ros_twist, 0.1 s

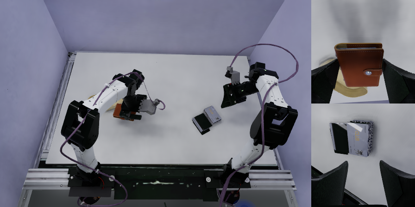R 339 -322 119, 21 48 -85, 46 -82 -34, 54. L 299 150 87, -2 -20 -98, -98 22 -2, 73. Camera -165 54 957, 51 -3 -86, 1 -100 4

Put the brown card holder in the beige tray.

right_twist: {linear: {x: 0.000, y: 0.000, z: 0.000}, angular: {x: 0.00, y: 0.00, z: 0.00}}
right_gripper: {position: 0.054}
left_twist: {linear: {x: 0.201, y: 0.144, z: -0.005}, angular: {x: 0.13, y: 0.04, z: 0.91}}
left_gripper: {position: 0.032}
